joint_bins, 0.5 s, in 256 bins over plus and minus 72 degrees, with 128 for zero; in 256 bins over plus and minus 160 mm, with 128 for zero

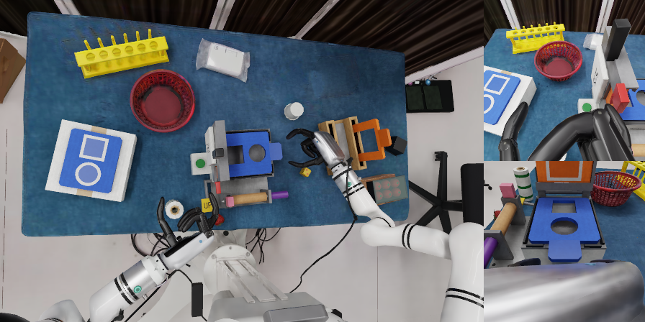R joints 54 -86 -4 -85 -52 56 18, 439 -110 93, -8 87 -49, 100 10 1, 62, tips -14 88 130, -28 138 148, -26 72 85, -38 80 64, -56 81 57. L joints -42 -62 29 -112 112 88 103, 310 198 254, 76 8 -64, 10 -99 -1, 93, tips 31 76 130, 46 159 137, 41 79 83, 54 82 67, 68 86 54. Camera 348 258 949, 6 -25 -97, 0 -97 25

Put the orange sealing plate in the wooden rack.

128 128 128 128 128 128 128 177 128 128 128 128 128 128 128 128 128 128 128 128 128 128 128 132 127 130 126 131 128 133 255 128 128 128 128 128 128 128 128 128 128 128 128 128 128 128
